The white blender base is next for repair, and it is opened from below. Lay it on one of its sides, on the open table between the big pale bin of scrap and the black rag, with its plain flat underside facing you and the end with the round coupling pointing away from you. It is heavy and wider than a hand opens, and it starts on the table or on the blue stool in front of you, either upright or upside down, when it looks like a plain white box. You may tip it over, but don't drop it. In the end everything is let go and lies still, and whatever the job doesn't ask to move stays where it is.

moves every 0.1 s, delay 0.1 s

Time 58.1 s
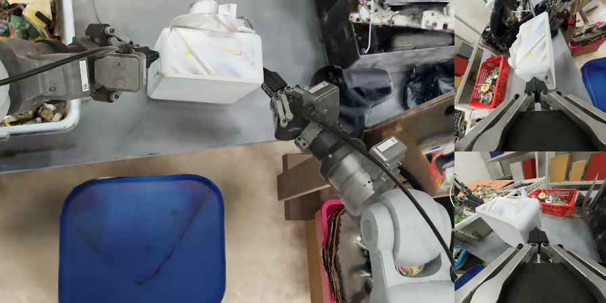C574 R544678322448537577585511551000e594651173 L508675320562567541511545411000e404632221

R473484493503494504500 L523484491502505496500
R473484493502494504500 L523484491502505496500
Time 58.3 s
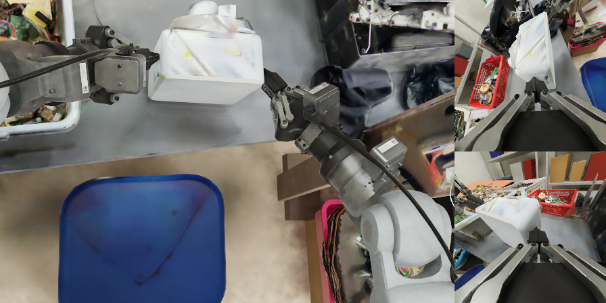C574 R544678322448536578585511551000e594651173 L508675320562567541511545411000e403632221

R473484493502494504500 L523485491502505496500
R473484494503494504500 L523485491502505496500
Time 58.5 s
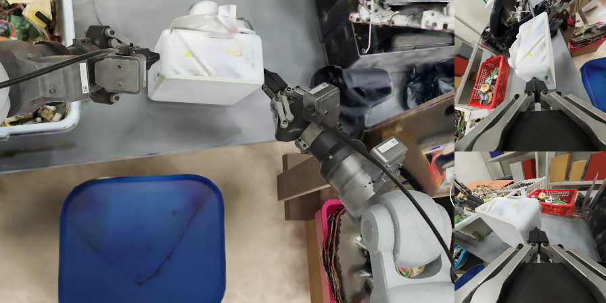C574 R544678321448537577585511551000e594651173 L508675320562567541511545411000e403632221

R473485494503494504500 L523485491502505496500
R473485493503494504500 L523485491502505496500
